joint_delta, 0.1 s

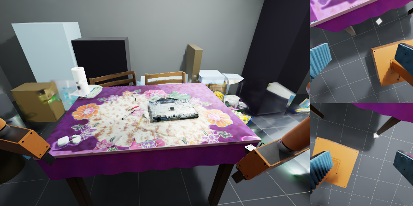R joints 58 73 -60 -121 121 33 45, 331 -296 148, 25 9 -96, 35 -94 0, 88. L joints -60 36 56 -136 -99 58 -52, 400 396 151, 25 -6 -97, -26 -97 -1, 88. Torso joints 0. Base. Head 0 32. Camera 50 1 571, 86 -1 -51, -2 -100 0

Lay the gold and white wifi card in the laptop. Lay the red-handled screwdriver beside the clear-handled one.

B509497500
